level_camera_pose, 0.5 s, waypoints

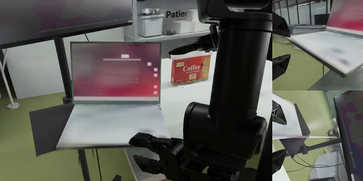R 125 231 835, -96 26 -8, -1 27 96, 58. L -29 394 466, -74 29 61, 23 96 -17, 41. Camera 542, -2 42 91, 100 5 0
R531558459404526492499527596058 L493598366426529561523596483041

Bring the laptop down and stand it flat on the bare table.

R530558458404526492500527596057 L492599366426529561523596482043
